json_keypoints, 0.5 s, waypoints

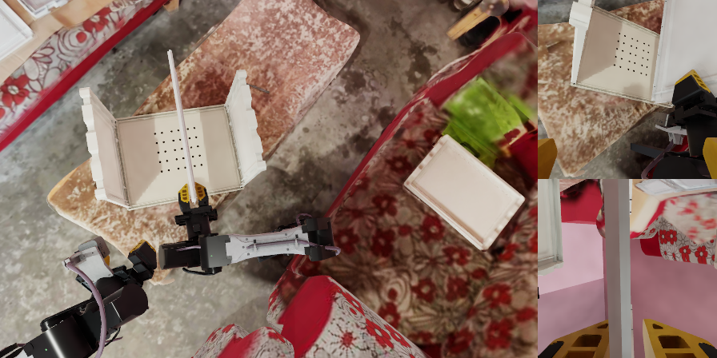R 229 -69 275, 96 -18 -22, 18 98 -2, 15. L 131 117 376, 63 -35 -69, -1 -89 45, 93. Camera 97 -22 1249, 9 -24 -97, -36 -91 20
{"right": {"points": [113.6, -47.7, 301.1, 225.6, -86.2, 274.9, 231.8, -51.9, 274.3]}, "left": {"points": [55.3, 159.6, 458.3, 130.5, 66.8, 400.8, 132.0, 167.6, 350.5]}}

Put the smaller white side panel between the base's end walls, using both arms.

{"right": {"points": [67.8, -5.9, 271.5, 182.6, -29.0, 243.5, 182.8, -10.5, 236.0]}, "left": {"points": [61.4, 141.4, 449.1, 135.5, 50.1, 387.3, 134.6, 153.2, 338.9]}}
